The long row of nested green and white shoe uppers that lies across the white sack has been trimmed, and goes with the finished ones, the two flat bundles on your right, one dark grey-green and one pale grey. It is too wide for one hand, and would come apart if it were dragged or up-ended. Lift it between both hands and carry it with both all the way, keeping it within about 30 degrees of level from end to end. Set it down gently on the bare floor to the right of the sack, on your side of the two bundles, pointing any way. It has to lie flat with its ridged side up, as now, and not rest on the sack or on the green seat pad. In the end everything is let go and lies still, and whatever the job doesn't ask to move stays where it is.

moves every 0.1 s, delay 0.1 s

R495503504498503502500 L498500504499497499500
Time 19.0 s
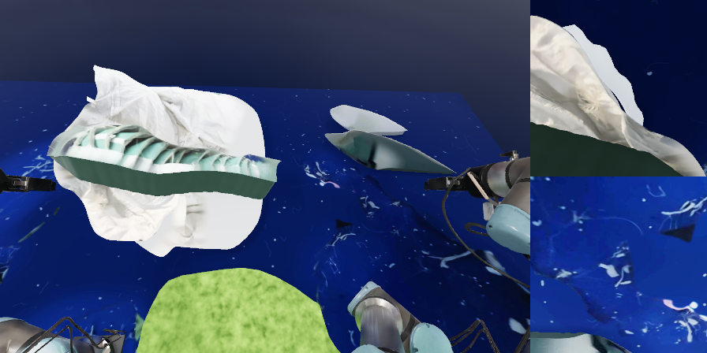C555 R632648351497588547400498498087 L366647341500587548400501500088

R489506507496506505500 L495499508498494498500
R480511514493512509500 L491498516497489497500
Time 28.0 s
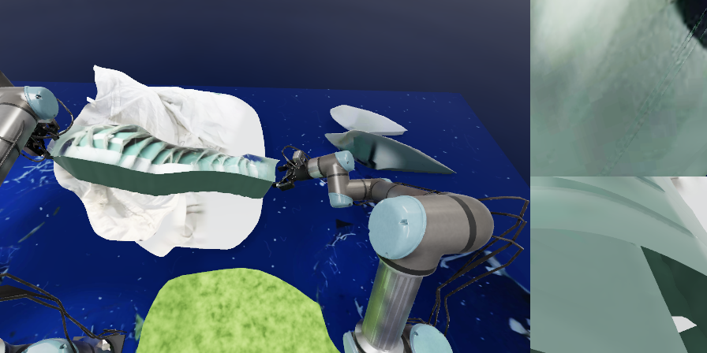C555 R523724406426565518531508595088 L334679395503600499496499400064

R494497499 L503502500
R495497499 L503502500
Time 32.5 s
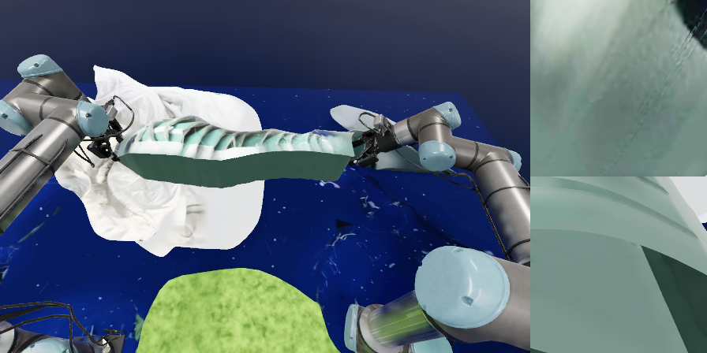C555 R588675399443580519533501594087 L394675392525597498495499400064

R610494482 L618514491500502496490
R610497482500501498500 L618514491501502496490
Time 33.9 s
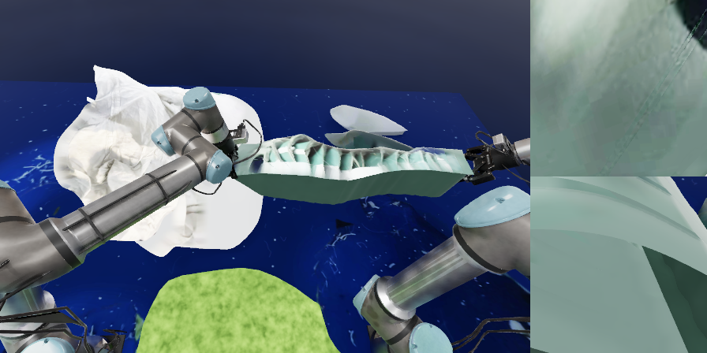C555 R684681389447582520535500594087 L490689388529596497492499400064

R609515483 L618515491
R608519483500501501500 L617518491
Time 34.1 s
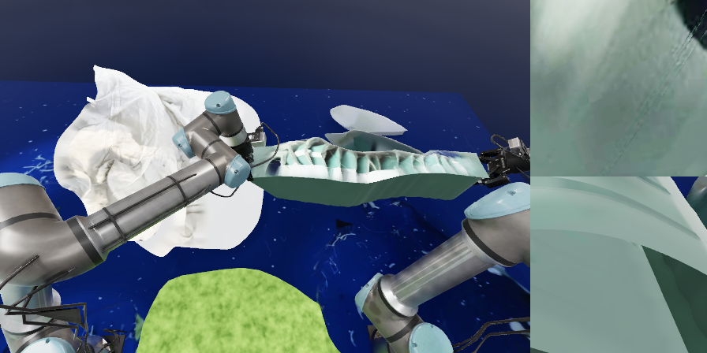C555 R698683388447582521536500593087 L504691387529596497492499400064

R608522483 L616521490
R602535484 L610534490
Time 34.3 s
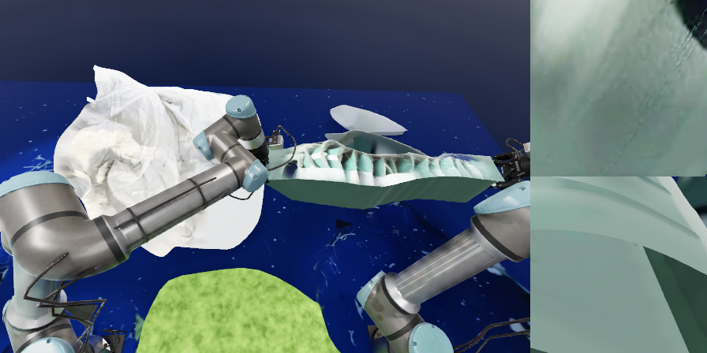C555 R711685387447582521536500593087 L517693387529596497491500400064

R596546484500501501500 L604546490500502499490
R580565486 L588564491
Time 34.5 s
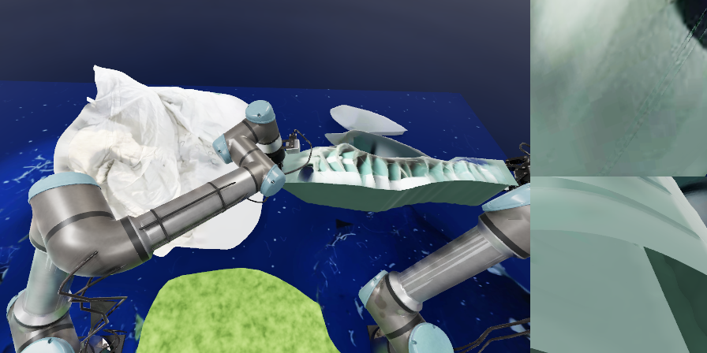C555 R724689385447582521536500593087 L530697386529596498491500400064

R565580488 L574579492
R545588491 L553587494
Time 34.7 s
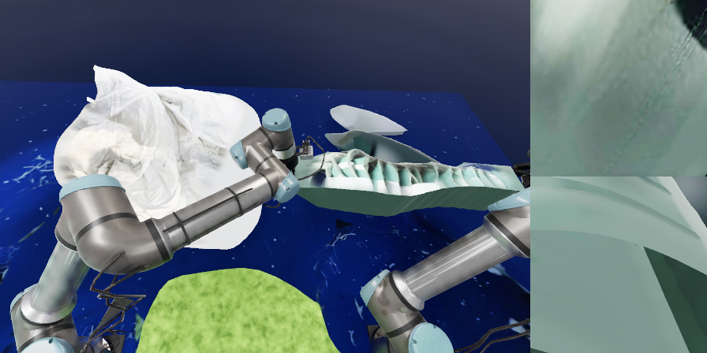C555 R735696384447582521537500593087 L541704386529596497491500400064

R528591494 L537590495
R515585496 L523584496
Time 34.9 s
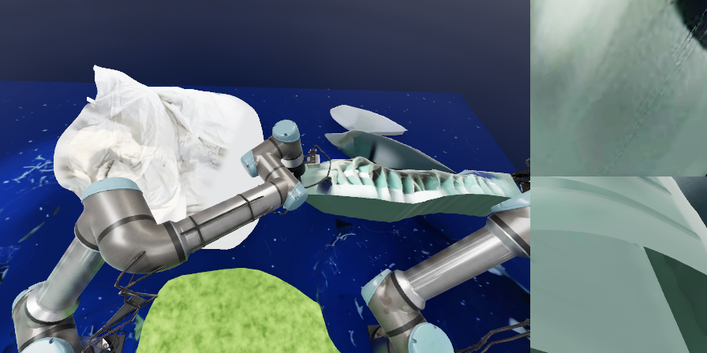C555 R742707383447582521537500593087 L548714386529596497490500400064

R505579497 L514578496
R500567498 L509567496
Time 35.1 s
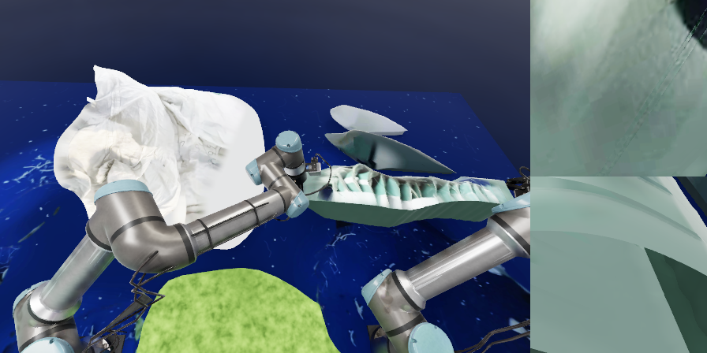C555 R745717383447582521537500593087 L551725386529596497490500400064

R498557498 L506557497
R497545498 L505545497
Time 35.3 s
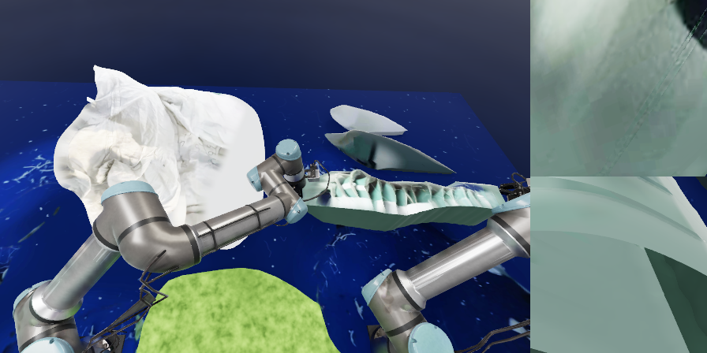C555 R745726383447582521537500593087 L551734386529596497490500400064

R496535498 L505535497
R496525498 L505525497
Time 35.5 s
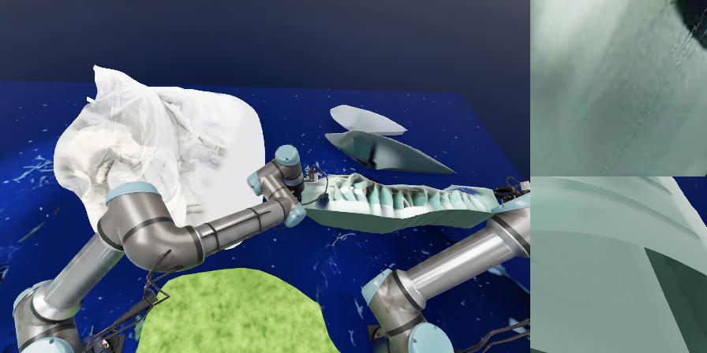C555 R746732383447582521537500593087 L551740385529596497490500400064

R496518499 L505517497
R496511499 L505510497
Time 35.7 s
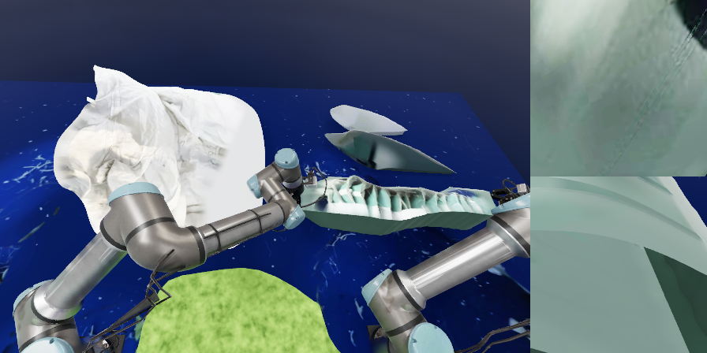C555 R746735383447582521537499593087 L551743385529596497490500400064

R496506499 L505505497
R496504499 L505502497
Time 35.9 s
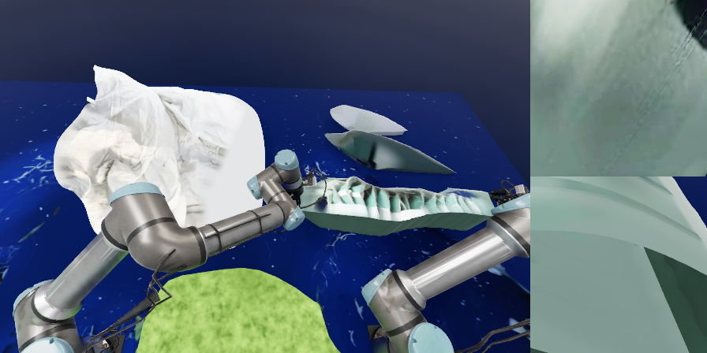C555 R746737383448582521537499593087 L551745385529596497490500400064

R496503499 L505501497
R496502499 L505501497
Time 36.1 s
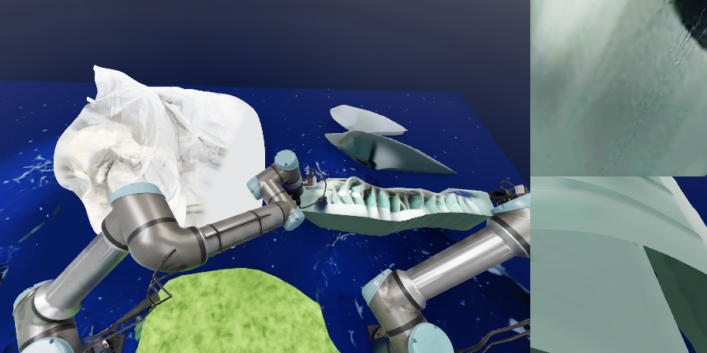C555 R746737383448582521537499593088 L552745386529596497490500400064

R496502499 L505500497
R496501499 L504500497
R496501499 L504500497
R496501499 L504500497
R496501499 L504500497
R496501499 L504500497
R496501499 L504500497
R496501499 L504500497
R498501498 L502500497500501499524
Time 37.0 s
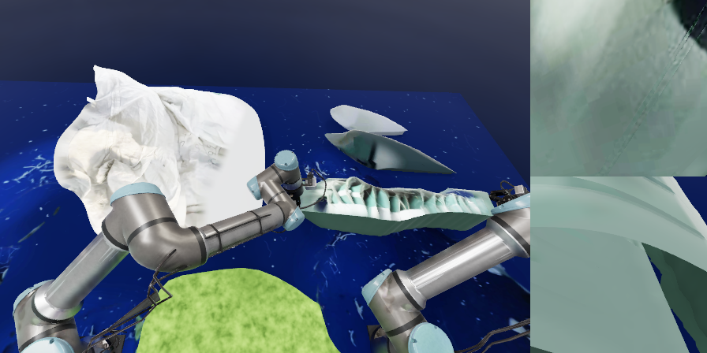C555 R746737383447582521537499593088 L552745386529596497490500400064

R500501498 L499500497500501499524
R503498498 L496497498500501499524
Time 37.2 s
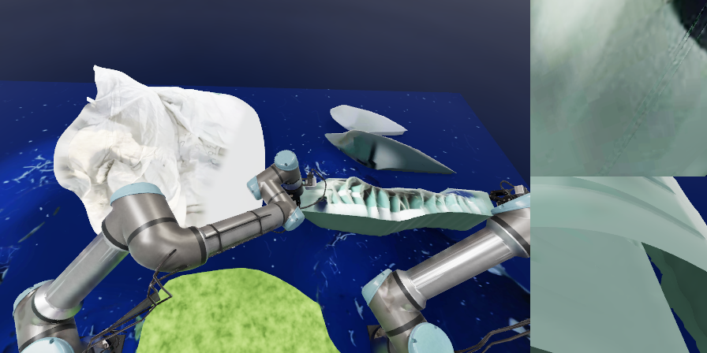C555 R746738383447582521537500593088 L552745386529596497490500400064

R507495497 L492494498499501499524
R513484497 L487484499499500499523
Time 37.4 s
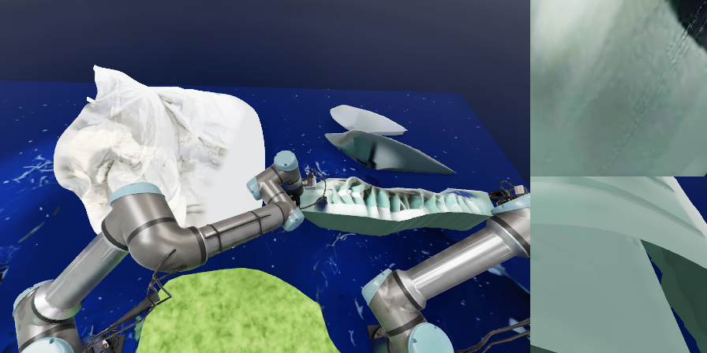C555 R746738383447582521537500593088 L551746385529596497490500401073

R519474496 L483472502500500499507
R521455495 L484455503
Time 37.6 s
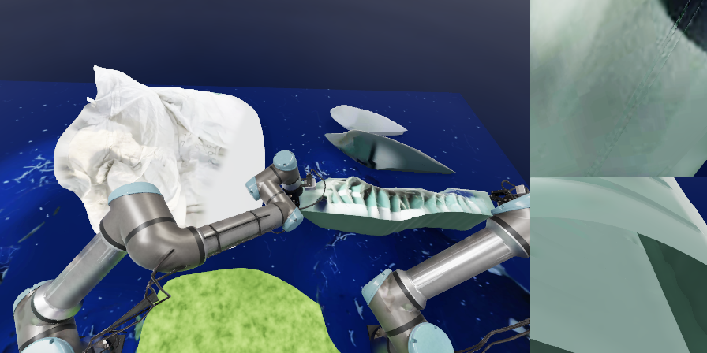C555 R747737383447582521537500593087 L550744385529596497490500401088

R520441495 L486441502
R519428495 L489427501
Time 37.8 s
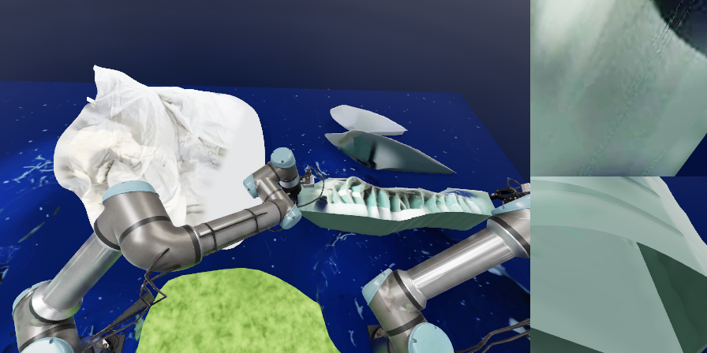C555 R749732382447582521537500593087 L548740385530596497490500401088

R518419495 L491419501
R516421495 L494419501
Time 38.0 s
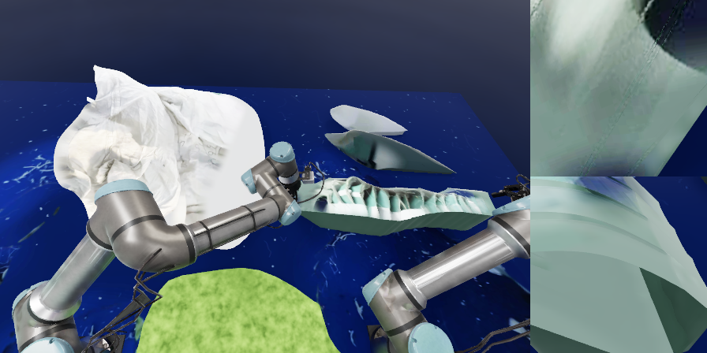C555 R752724382447582521537500593087 L547732385529596497490500401088

R514426495 L495424501
R511440495 L496438501
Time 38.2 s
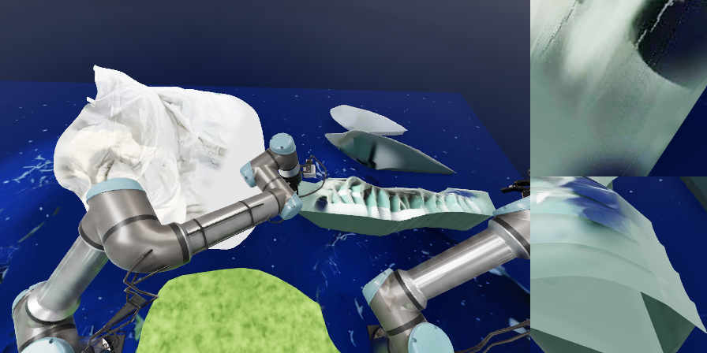C555 R754714382447582521537500593087 L546722385529596497490500401088

R508452496 L497450501
R505468496 L498466501
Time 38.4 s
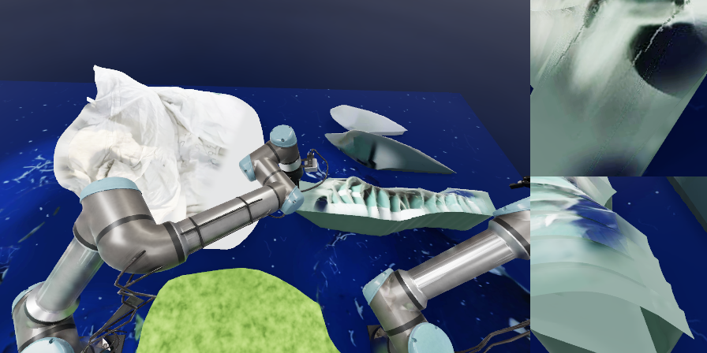C555 R756707382447582521537500593087 L546715385529596497490500401088

R503480497 L499478501
R502489497 L499487501
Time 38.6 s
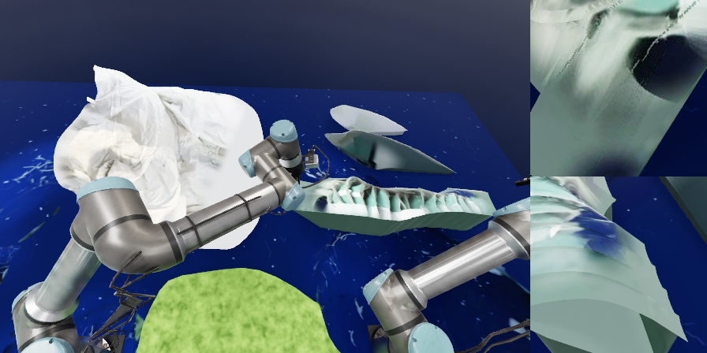C555 R756702382447582521537500593087 L546710385529596497490500401088

R501494497 L499492501
R501496497 L499495501
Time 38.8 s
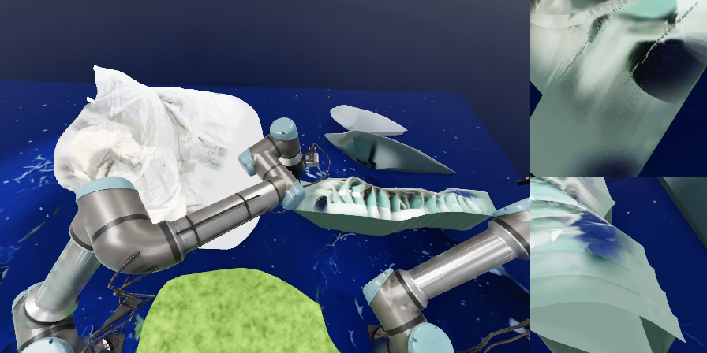C555 R757701382447582521537500593087 L545709385529596497490500401088

R500497497 L500496501
R500498497 L500497501
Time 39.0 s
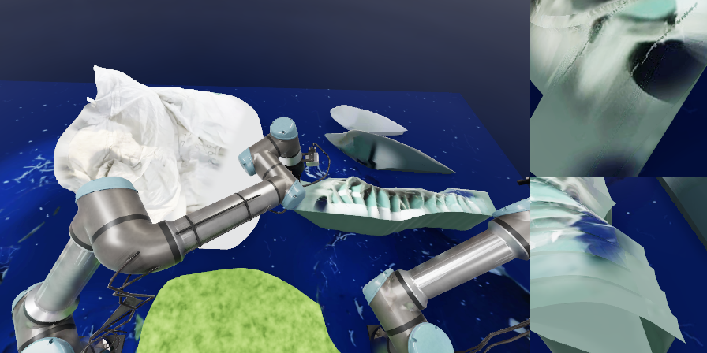C555 R757701382447582521537500593087 L545709385529596497490500401088

R500498497 L500497501
R500498497 L500497500
R500498497 L500498500
R500498497 L500498500
R500498497
R500498497
R500498498
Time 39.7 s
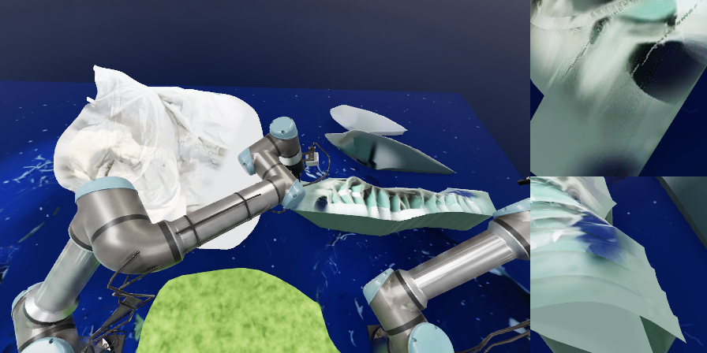C555 R757701381446582521537500593087 L545708385530595497490500401088

hold
hold
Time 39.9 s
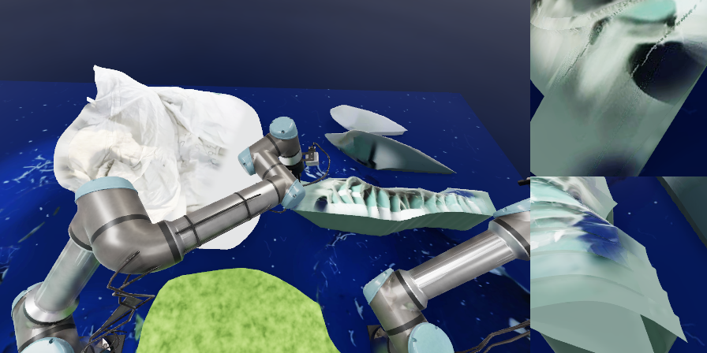C555 R757701381446582521537500593087 L545708385530595497490500401088

hold
hold
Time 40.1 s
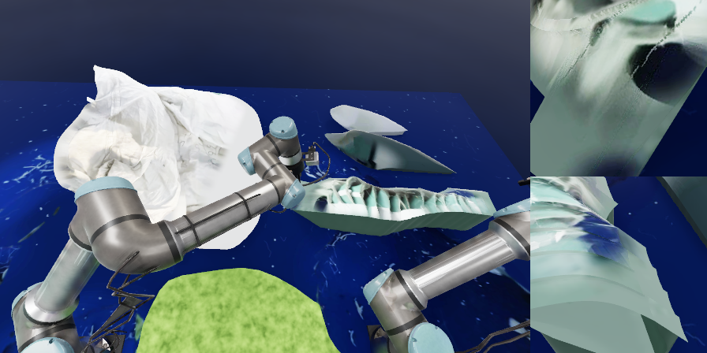C555 R757700381446582521537500593087 L546708385530595497490500401088

hold
hold
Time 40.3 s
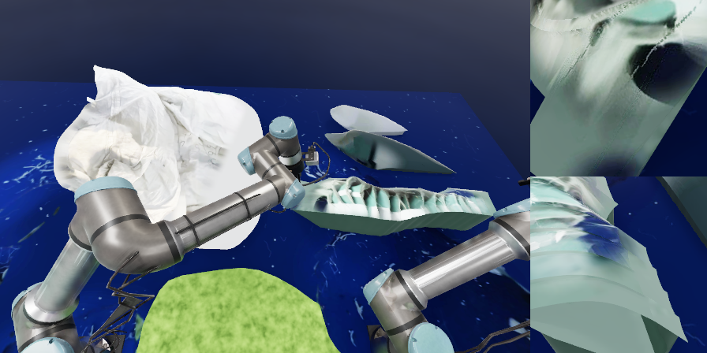C555 R757700381446582521537500593087 L545708385530595497490500401088

hold
hold
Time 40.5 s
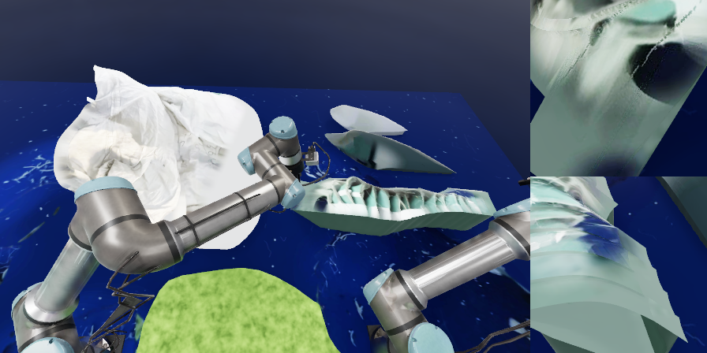C555 R757700381446582521537500593087 L545708385530595497490500401088

hold
hold
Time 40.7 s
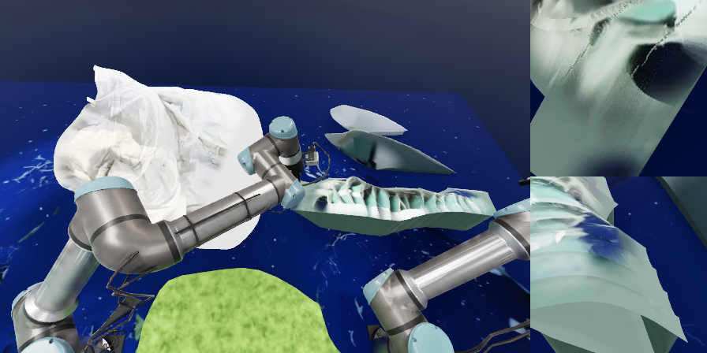C555 R757700381446582521537500593087 L545708385530595497490500401088

hold
hold
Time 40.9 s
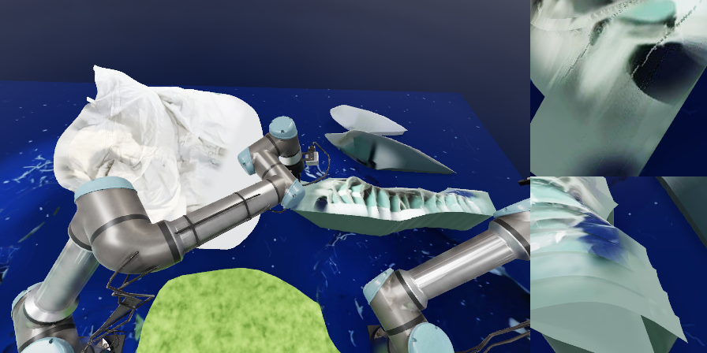C555 R757700381446582521537500593087 L545708385530595497490500401088

hold
hold
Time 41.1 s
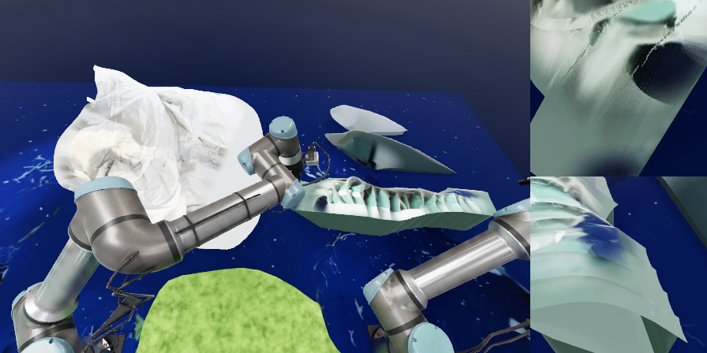C555 R757700381446582521537500593087 L545708385530595497490500401088

done
